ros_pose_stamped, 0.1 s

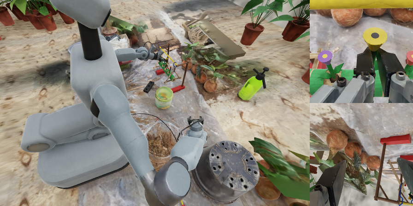R 506 -200 312, 50 62 -60, -86 46 -24, 59. L 578 474 307, 84 8 -54, 10 -99 0, 7. Camera 61 -565 1149, 21 56 -80, 94 -35 0
right_pose: {position: {x: 0.5064, y: -0.2002, z: 0.3124}, orientation: {x: -0.505, y: 0.738, z: 0.130, w: 0.427}}
right_gripper: {position: 0.0590}
left_pose: {position: {x: 0.5780, y: 0.4744, z: 0.3070}, orientation: {x: -0.876, y: -0.044, z: -0.480, w: 0.023}}
left_gripper: {position: 0.0072}

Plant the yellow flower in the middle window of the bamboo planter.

right_pose: {position: {x: 0.5062, y: -0.2001, z: 0.3125}, orientation: {x: -0.505, y: 0.739, z: 0.129, w: 0.427}}
right_gripper: {position: 0.0600}
left_pose: {position: {x: 0.5918, y: 0.4757, z: 0.2988}, orientation: {x: -0.877, y: -0.043, z: -0.478, w: 0.024}}
left_gripper: {position: 0.0000}
